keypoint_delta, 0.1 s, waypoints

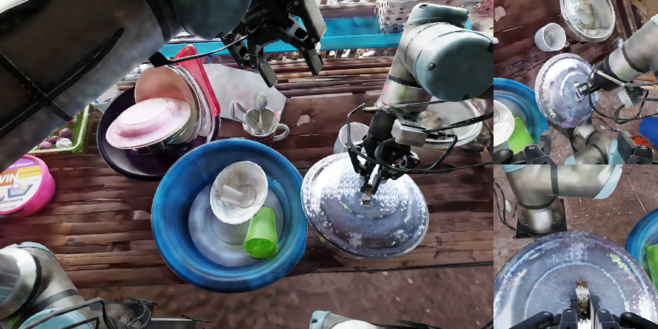R 230 559 241, -13 86 -49, -98 -3 21, 16. L 60 331 320, 52 79 -33, 73 -61 -31, 75. Camera 768, -3 89 46, 100 3 0

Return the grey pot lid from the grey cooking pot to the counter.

R507460502485500504517501497 L500500500496503502503497499
